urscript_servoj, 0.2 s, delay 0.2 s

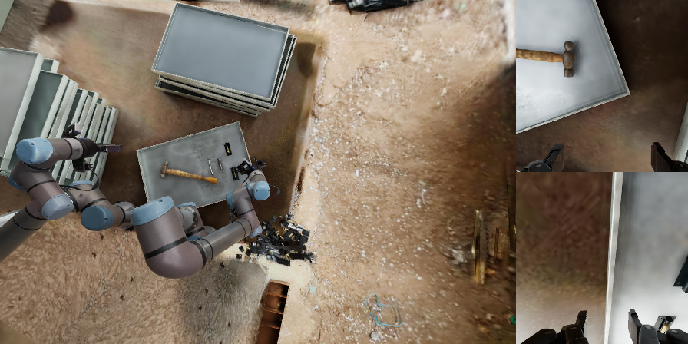R joints 39 -82 138 -151 -53 -81, 480 -359 63, 52 33 -79, -54 84 0, 46. L joints 57 -130 126 -102 -82 -40, 336 233 296, 33 -3 -94, -16 98 -9, 88. Camera 283 -453 1211, 13 4 -99, 28 -96 0
servoj([0.6866, -1.4364, 2.4097, -2.6310, -0.9258, -1.4111]) # right
rq_move(121) # right
servoj([1.0022, -2.2763, 2.2021, -1.7881, -1.4236, -0.7005]) # left
rq_move(0) # left

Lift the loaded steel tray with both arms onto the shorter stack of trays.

rq_move(120) # right
servoj([0.6869, -2.3970, 2.5405, -1.8177, -1.4146, -1.2744]) # left
